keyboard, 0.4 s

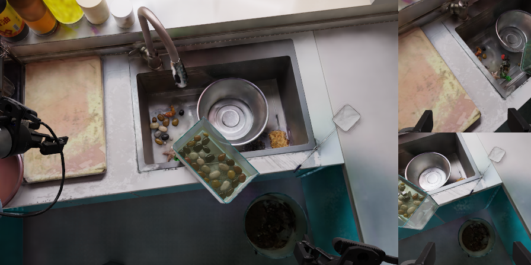R 280 801 -47, 11 88 46, 97 0 -22, 88. L -386 876 227, 28 90 35, 88 -9 -47, 88. Camera 1216, 0 97 25, 100 0 0

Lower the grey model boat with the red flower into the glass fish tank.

L> d108 f133 w72 k5 e15 l2
